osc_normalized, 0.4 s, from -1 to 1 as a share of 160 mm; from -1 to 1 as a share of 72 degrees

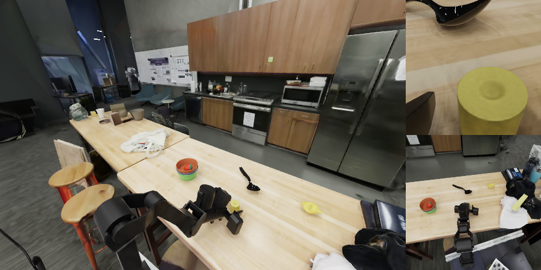R 392 -132 20, 82 -44 -37, -47 -88 0, 68. Camera -45 -255 566, 77 46 -43, 50 -87 -4

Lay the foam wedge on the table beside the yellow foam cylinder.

[-0.097, 0.033, 0.151, 0.000, 0.000, 0.000, -0.57]
